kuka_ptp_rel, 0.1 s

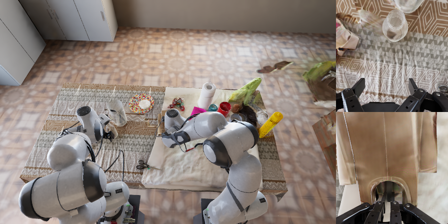R joints 16 24 16 -129 -13 152 37, 450 3 25, 1 0 -100, 9 -100 0, 11. L joints 20 -18 -2 -158 0 140 11, 358 423 147, 0 0 -100, 13 -99 0, 88. Camera -101 3 1229, 54 2 -84, 5 -100 1

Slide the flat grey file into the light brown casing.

R: PTP_REL {A1 -0.05, A2 0.25, A3 -0.02, A4 0.38, A5 0.02, A6 -0.17, A7 -0.14}
R: GRIP(0.3)
L: GRIP(88.1)
